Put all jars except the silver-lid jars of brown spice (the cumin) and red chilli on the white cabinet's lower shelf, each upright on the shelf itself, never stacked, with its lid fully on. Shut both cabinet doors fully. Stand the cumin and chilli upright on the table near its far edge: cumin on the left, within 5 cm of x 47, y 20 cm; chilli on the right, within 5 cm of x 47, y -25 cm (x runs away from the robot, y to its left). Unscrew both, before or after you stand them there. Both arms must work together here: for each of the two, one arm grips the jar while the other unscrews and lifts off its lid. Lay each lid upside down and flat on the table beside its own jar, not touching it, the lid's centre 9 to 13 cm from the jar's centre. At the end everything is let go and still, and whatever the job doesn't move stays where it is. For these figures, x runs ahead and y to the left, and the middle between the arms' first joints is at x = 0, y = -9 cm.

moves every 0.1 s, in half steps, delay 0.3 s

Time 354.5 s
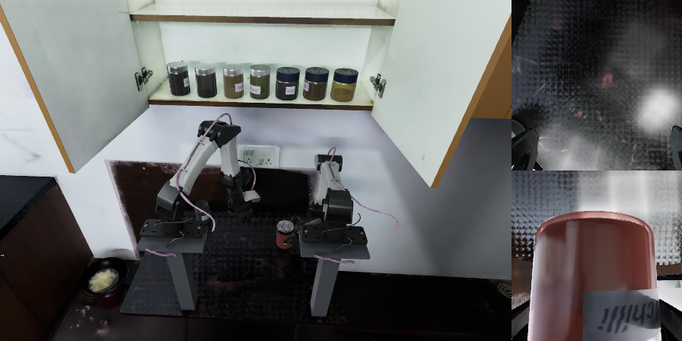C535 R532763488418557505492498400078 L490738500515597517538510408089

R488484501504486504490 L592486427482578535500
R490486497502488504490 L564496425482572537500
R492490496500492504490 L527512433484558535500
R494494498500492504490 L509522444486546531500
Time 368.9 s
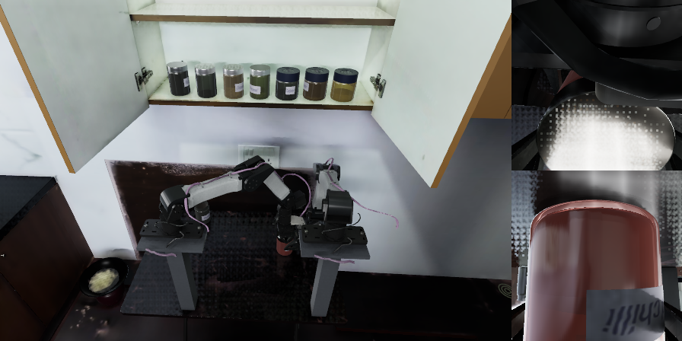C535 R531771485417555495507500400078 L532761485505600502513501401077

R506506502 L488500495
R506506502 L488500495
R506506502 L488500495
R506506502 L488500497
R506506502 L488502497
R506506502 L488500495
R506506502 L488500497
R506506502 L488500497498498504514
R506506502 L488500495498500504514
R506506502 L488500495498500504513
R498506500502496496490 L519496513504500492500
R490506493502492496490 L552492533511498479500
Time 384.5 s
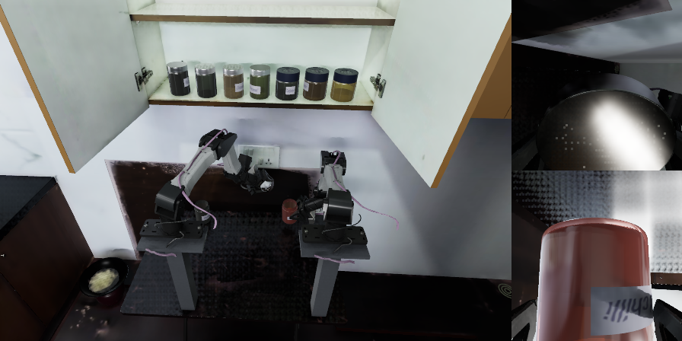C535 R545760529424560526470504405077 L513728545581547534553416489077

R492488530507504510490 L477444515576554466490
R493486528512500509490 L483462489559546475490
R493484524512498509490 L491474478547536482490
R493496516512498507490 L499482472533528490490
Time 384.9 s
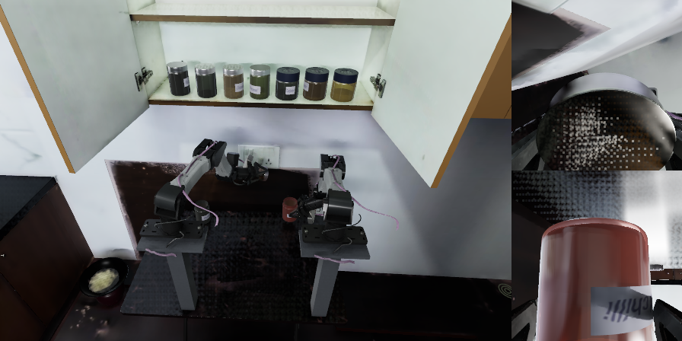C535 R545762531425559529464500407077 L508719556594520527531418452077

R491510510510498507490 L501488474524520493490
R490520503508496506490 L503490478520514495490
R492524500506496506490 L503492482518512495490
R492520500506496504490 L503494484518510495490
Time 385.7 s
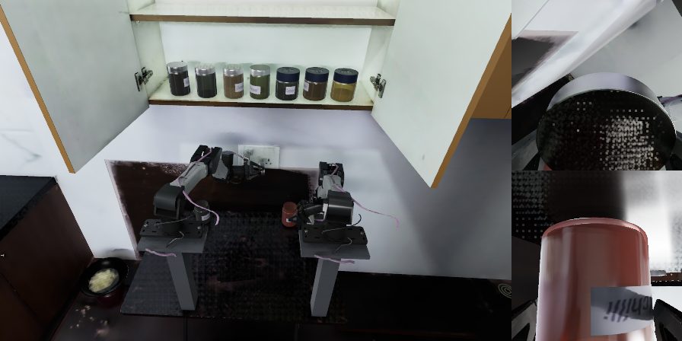C535 R545771529425560528463498407077 L508717554598512518520424439077

R494504502506498504490 L498504496
R494504498504498504490
R494504498504498502490
R494504498
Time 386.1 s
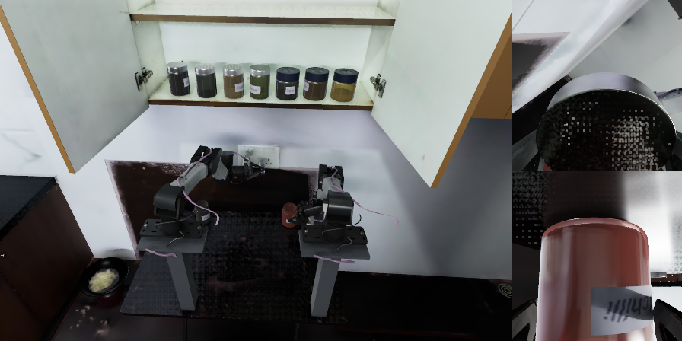C535 R545771530424558529463499407077 L508716553598509516518427434077

R494504498
R494504498
R494504498
R496504498
R498502498
R498502498
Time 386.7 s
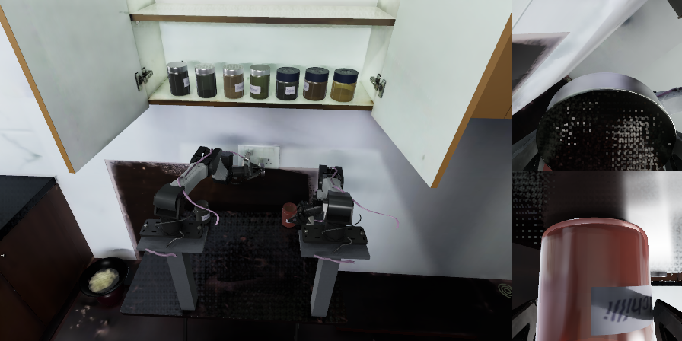C535 R545771530424558530463499407077 L508716553598509516518427434077

hold
L500498504
L500498504
L500498504
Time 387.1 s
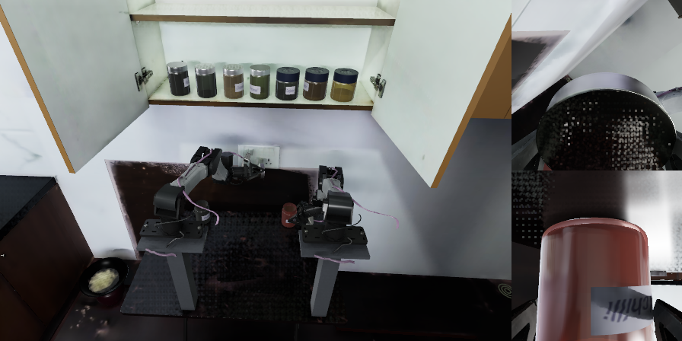C535 R545771530424557530463500407077 L508717553598510516518426435077

L500498504
L500498504
L502498504
hold
R500502498500498500514
R500502498500498500514 L500496502
R500502498500500500513 L500496502
L502496502
R502496502 L502496502
R502494504 L500496502
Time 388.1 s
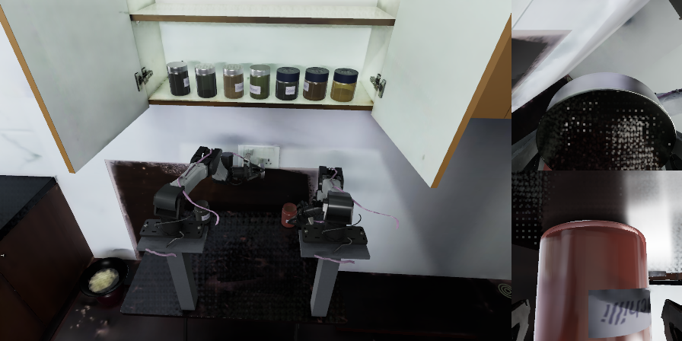C535 R544772530424557530464500407089 L508717553598510516518426435077

R515472515504500502500
R529448528
R545436520506498502500
R561426517508498502500
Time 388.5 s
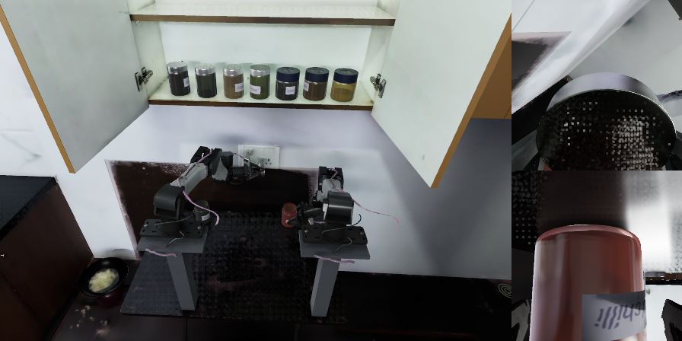C535 R544773529423557529464499407089 L508717553598510516518426435077

R562422511514496505500
R552424507516494505500
R528426507520490505500
R511426515526488505500
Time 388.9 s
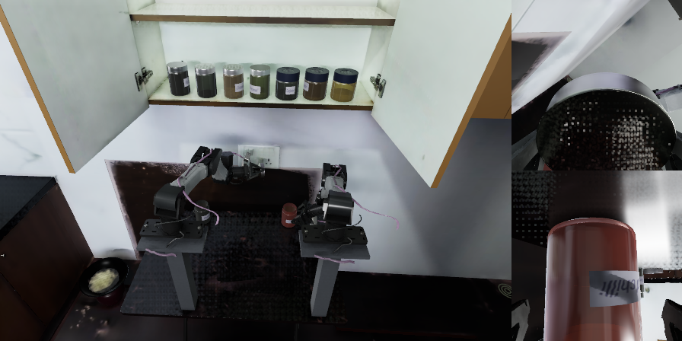C535 R553766528423556530463500407089 L508717553598510516518426435077

R486404539538480506500
R465382560550474507500
R444350575560468507500
R426324582564464507500
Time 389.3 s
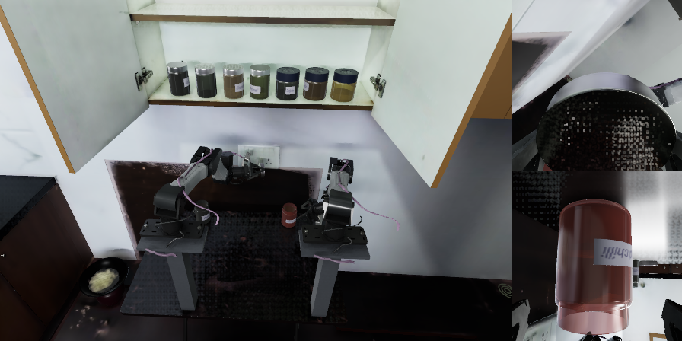C535 R554761525421553530467504406089 L508717553598510516518426435077

R412314582564462507500
R408314577564462509500
R404322569564464509500
R403330561564464511500
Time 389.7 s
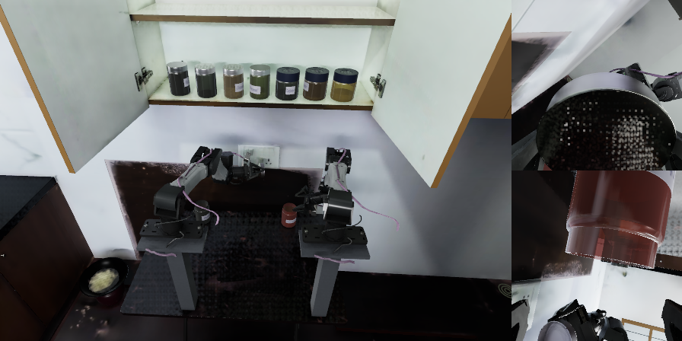C535 R544742534415544528483526405089 L508717553598510516518426435077

R409344557562468509500
R417354558562470509500
R436400547550478507500
R450438535538484506500
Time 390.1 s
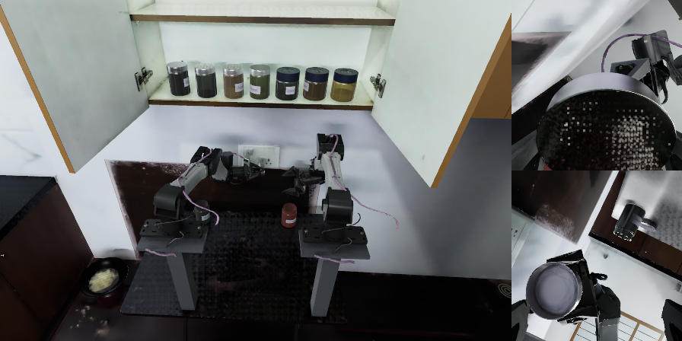C535 R528721542409534522498550413089 L508717553598510516518426435077

R467462528526492503500
R477476527518496501500
R485480523512498501500
R489484521508500500500
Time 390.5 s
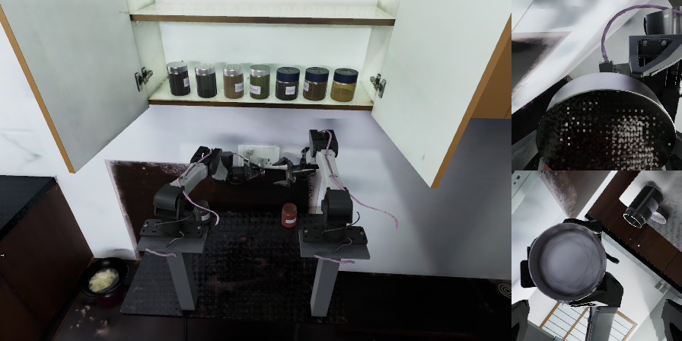C535 R519713546406529518505563422089 L508717553598510516518426435077

R493490514
R495494510
R495494510
R495496510
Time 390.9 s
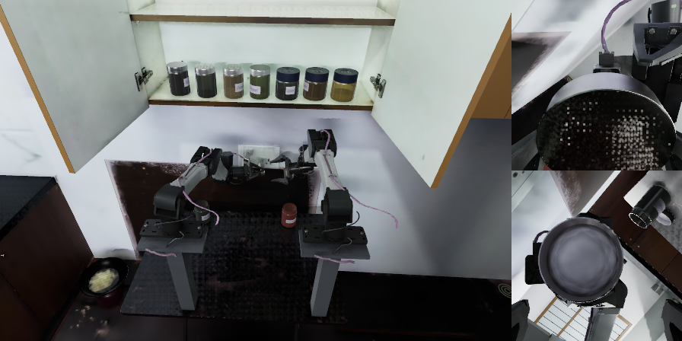C535 R518711548406529518505565424089 L508717553598510516518426435077

R497496510
R497496510
R498498508
R500500504
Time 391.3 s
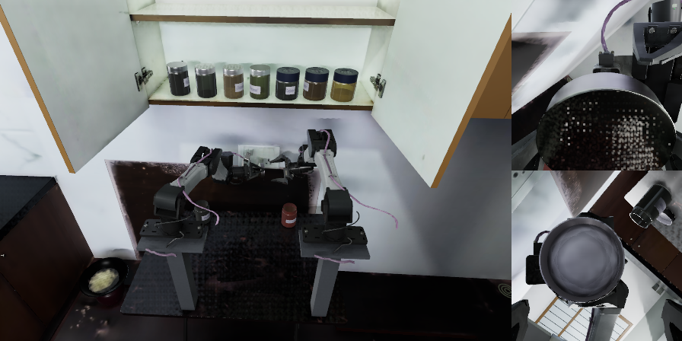C535 R517711548406528519505566425089 L508717553598510516518426435077

hold
R500504498
R500504498
hold
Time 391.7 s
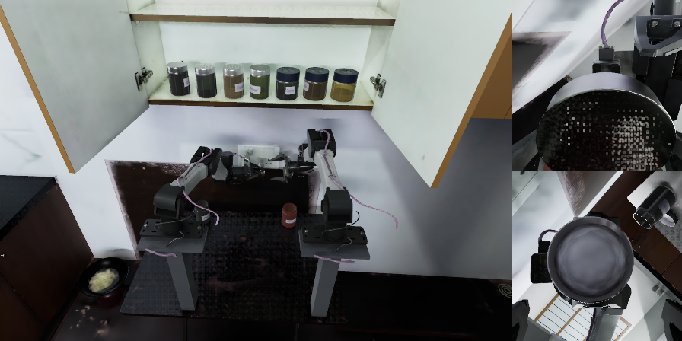C535 R517710549406528519505567426089 L508717553598510516518426435077

hold
R492502500
R482504499
R466514496
R454524494498500500500
R452520502
R455512514500502500500
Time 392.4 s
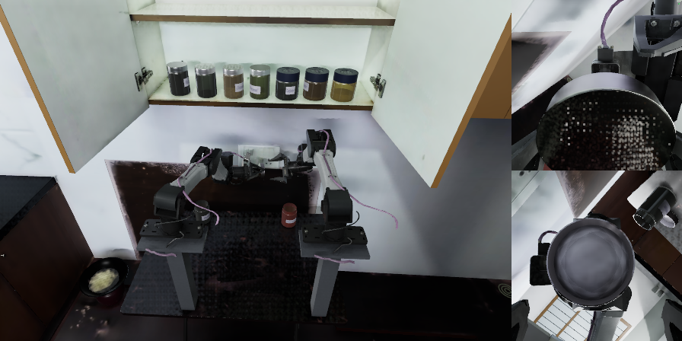C535 R514711549406528519505567426089 L508717553598510516518426435077

R469506520498504500500
R473508523496504498500 L506496498
R481512521494504498500 L510496497
R485516517494502498500 L514496493
